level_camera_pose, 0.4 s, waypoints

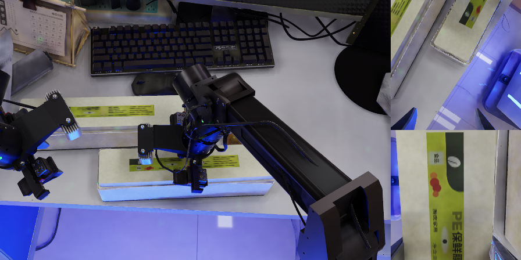R 29 763 361, -31 95 -3, -8 0 100, 70. L -181 654 308, 39 89 26, 55 0 -84, 52. Camera 848, 7 87 49, 100 -8 0
R507691340469595497492500600070 L455663327539589526555500416052

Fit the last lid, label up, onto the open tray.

R506691340468595497492500600086 L455663327539589525555500416086
